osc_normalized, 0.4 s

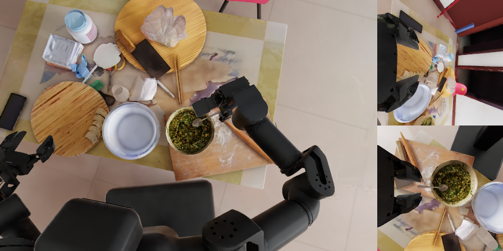R 411 -307 162, -3 9 -100, 94 34 0, 37. L 371 338 273, 79 -21 -58, -26 -96 -1, 82. Camera 193 -167 1152, 17 -2 -99, -10 -100 0

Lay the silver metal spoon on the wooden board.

[0.001, 0.003, -0.018, -0.010, 0.000, 0.025, 0.12, 0.000, 0.000, 0.000, 0.000, 0.000, 0.000, -1.00]
